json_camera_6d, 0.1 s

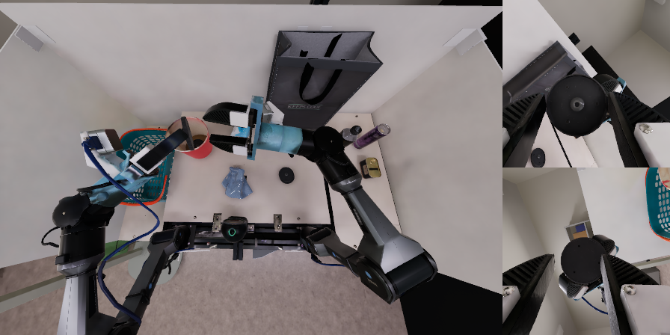R -87 -86 315, -99 -16 2, -7 53 84, 53. L -152 -70 307, 75 -66 9, 35 28 -89, 71. Camera 690, 0 -28 -96
{"right": {"position": [-0.087, -0.086, 0.315], "rotation": [0.146, -0.831, 0.537, -0.070, 0.533, 0.843], "gripper": 0.053}, "left": {"position": [-0.152, -0.070, 0.307], "rotation": [-0.560, -0.702, -0.440, 0.354, 0.277, -0.893], "gripper": 0.071}}

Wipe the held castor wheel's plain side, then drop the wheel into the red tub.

{"right": {"position": [-0.086, -0.088, 0.352], "rotation": [0.168, -0.877, 0.449, -0.016, 0.453, 0.891], "gripper": 0.028}, "left": {"position": [-0.136, -0.054, 0.337], "rotation": [-0.427, -0.729, -0.535, 0.446, 0.345, -0.826], "gripper": 0.055}}
